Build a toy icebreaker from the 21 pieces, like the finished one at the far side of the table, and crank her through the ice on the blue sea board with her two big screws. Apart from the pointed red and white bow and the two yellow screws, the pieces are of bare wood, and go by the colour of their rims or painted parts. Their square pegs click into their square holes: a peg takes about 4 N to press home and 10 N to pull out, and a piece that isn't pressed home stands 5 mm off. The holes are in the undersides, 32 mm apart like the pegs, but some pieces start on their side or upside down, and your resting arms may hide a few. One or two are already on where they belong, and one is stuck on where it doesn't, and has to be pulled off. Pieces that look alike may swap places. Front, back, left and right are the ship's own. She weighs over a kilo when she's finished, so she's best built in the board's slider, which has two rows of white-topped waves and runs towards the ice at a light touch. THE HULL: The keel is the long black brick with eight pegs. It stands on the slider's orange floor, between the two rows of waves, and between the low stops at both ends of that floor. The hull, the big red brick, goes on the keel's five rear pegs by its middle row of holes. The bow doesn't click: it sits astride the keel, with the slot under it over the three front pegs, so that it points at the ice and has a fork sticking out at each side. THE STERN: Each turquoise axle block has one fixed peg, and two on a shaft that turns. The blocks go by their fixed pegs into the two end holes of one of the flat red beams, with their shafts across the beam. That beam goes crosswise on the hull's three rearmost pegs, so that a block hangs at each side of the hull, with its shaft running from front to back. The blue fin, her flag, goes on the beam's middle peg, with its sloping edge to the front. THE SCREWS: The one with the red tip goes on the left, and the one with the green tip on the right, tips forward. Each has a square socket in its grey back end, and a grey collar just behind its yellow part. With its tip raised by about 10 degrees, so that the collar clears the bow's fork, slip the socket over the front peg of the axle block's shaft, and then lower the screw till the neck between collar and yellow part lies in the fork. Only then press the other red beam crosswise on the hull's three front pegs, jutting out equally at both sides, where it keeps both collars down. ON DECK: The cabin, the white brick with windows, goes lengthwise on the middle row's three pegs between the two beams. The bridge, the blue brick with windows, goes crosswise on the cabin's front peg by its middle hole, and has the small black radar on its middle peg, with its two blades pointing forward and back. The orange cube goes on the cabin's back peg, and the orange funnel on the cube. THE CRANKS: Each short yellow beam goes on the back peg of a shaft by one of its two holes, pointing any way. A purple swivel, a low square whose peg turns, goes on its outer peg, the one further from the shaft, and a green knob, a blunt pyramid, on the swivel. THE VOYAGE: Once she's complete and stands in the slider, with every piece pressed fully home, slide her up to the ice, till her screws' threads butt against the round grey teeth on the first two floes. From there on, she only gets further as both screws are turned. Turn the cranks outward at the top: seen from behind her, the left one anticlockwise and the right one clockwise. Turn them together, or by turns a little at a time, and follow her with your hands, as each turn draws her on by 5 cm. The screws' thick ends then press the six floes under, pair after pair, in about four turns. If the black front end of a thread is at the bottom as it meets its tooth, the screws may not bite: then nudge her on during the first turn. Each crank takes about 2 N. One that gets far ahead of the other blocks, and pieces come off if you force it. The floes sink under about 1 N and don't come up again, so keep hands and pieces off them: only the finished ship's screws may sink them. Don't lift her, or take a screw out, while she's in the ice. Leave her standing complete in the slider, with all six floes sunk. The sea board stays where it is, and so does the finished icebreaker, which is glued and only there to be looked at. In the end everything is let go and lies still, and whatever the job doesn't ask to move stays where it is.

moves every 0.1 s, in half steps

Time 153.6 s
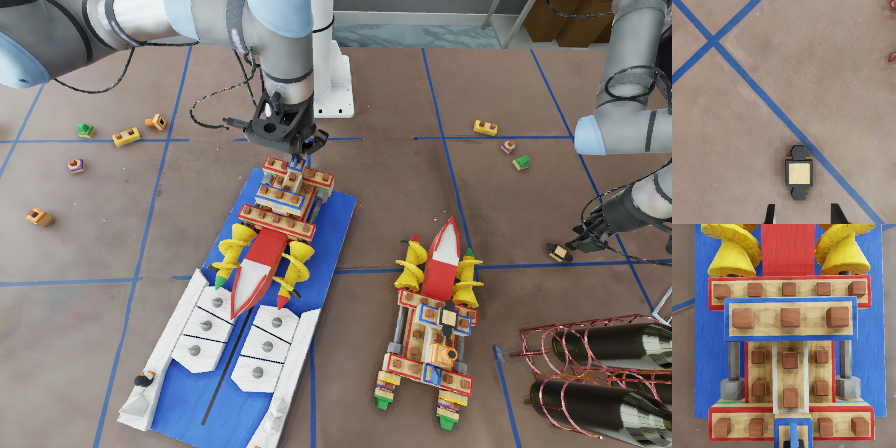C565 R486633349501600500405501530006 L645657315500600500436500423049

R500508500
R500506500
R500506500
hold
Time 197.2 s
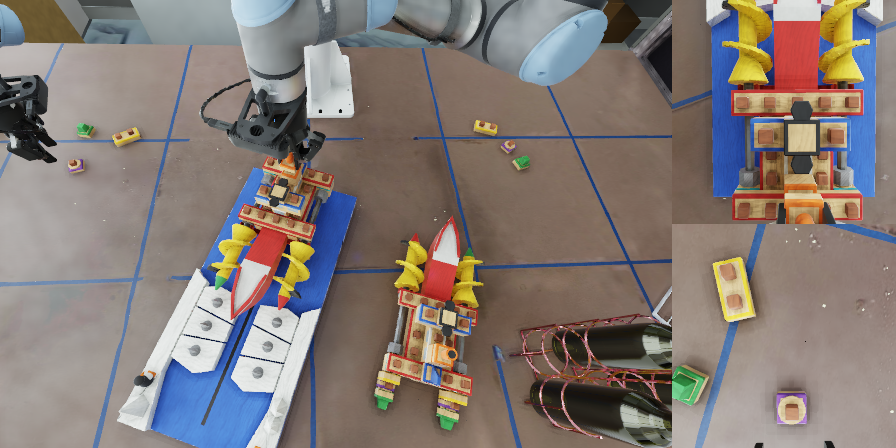C565 R334658367500600500533500405049 L483624339499600500405499530031

L502518500
L502520500
L502520502
L504520502
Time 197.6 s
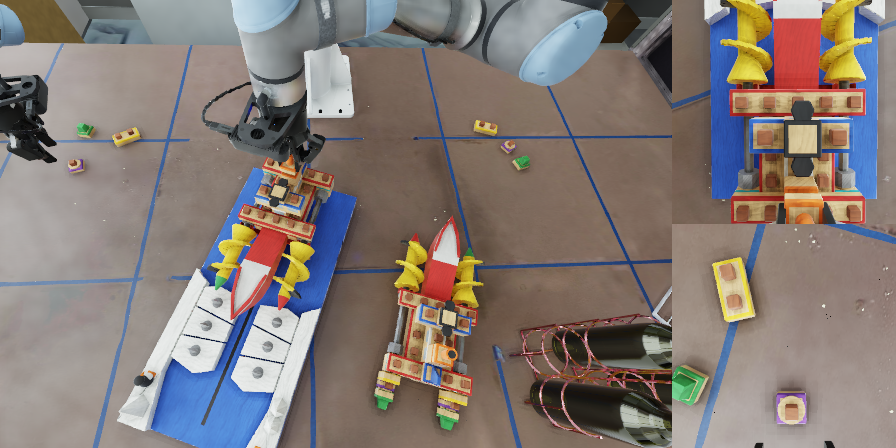C565 R335658367500600500533500405049 L483626339499600500405499530031

L504520502500500498490
L504518502
L504514502
L504512502
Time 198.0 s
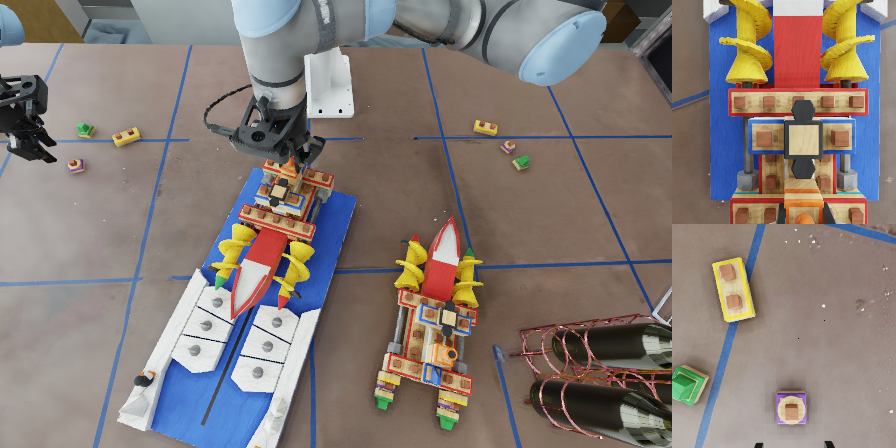C565 R335658367500600500533500405049 L484627339500600500405500530031

L504510502
L502506500
L500502500
hold
hold
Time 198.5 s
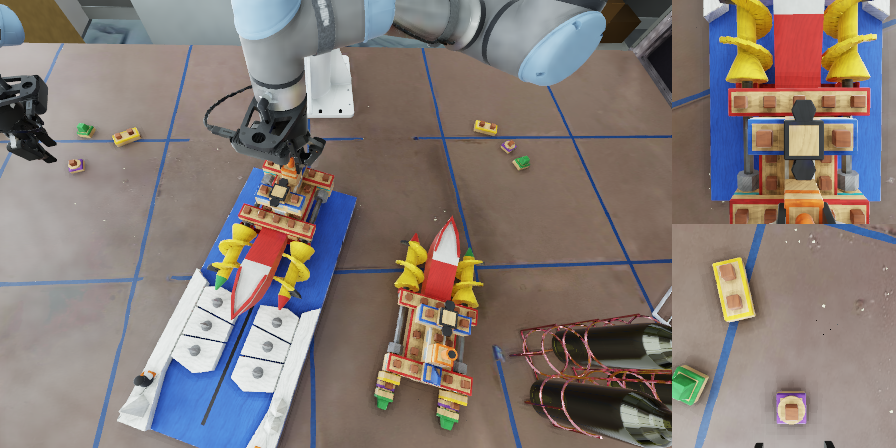C565 R335658367500600500533500405049 L484628339500600500405500530031

hold
hold
R510512504 L500500500500500500518
R518522507 L500500500500500500518
R522546509 L500480500500500500518
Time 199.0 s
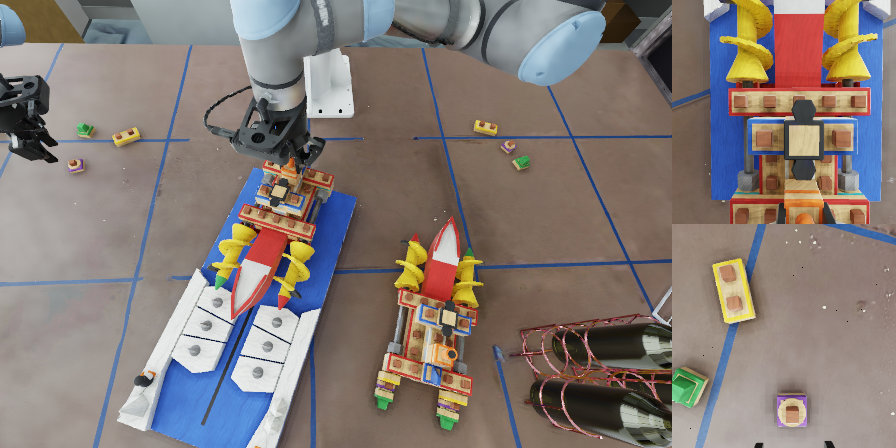C565 R335659367500600500533500405049 L484628339500600500405500530032

R524566507 L500460500500500500518
R520572505 L508420502500500500517
R514574503 L516384505
R510564502 L551356518500496502500
